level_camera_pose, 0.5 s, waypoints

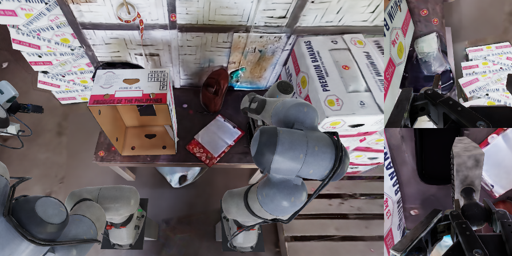R 358 1000 627, -1 97 24, -100 0 -4, 36. L -669 758 499, -1 89 46, -100 -3 3, 87. Camera 1293, 0 88 48, 100 0 0
R590750407499597524400500496036 L333690375499589546400497503087

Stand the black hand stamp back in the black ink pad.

R599757408501596526400500504000 L333690375499589546400497503088
